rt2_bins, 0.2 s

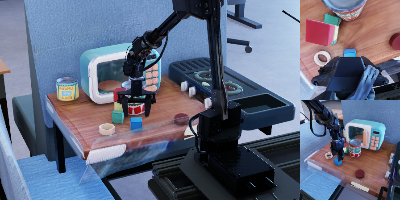R 273 88 55, 2 1 -100, -36 -93 -2, 47. Camera -889 554 638, 84 -36 -40, -40 -92 0

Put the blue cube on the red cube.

0 127 128 127 128 128 128 36
